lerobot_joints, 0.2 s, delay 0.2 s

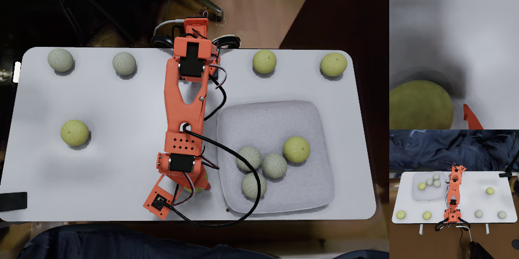R joints 6 30 -10 70 64, 243 -24 23, 1 0 -100, -58 -81 -1, 63. Camera 269 -19 531, -23 3 -97, 2 100 2
{"j1.pos": 5.7, "j2.pos": 30.1, "j3.pos": -10.3, "j4.pos": 70.4, "j5.pos": 64.5, "grip.pos": 55}

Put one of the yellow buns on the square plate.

{"j1.pos": 4.7, "j2.pos": 30.8, "j3.pos": -11.4, "j4.pos": 70.8, "j5.pos": 64.4, "grip.pos": 45}
